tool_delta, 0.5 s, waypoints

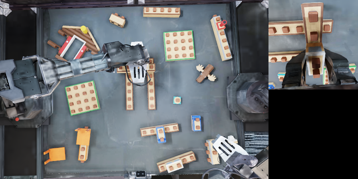R 311 717 -159, 0 100 1, 73 0 -69, 44. L 18 806 143, 1 100 -1, -4 1 100, 31. Camera 856, -1 100 7, 100 1 0

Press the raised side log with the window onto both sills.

R500500500500500500501 L499496485500500500469
